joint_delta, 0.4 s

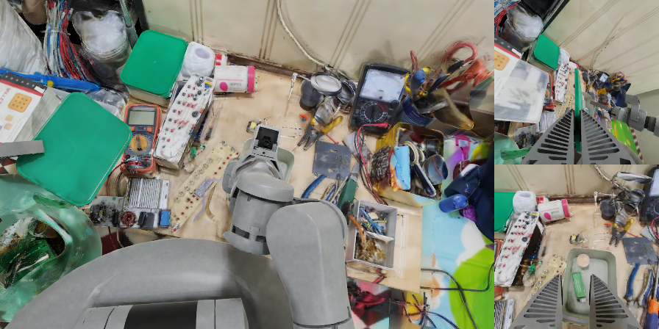R joints -54 4 -7 -107 45 -63 -53, 502 -149 134, 48 -7 -87, -26 -96 -6, 50. L joints 45 58 8 -85 -75 61 -37, 488 217 291, 34 -77 -53, -23 -62 75, 9. Camera 249 -76 835, 34 -9 -94, -6 -100 7

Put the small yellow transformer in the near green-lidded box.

R536515530565443535548502 L500500500500500500500491
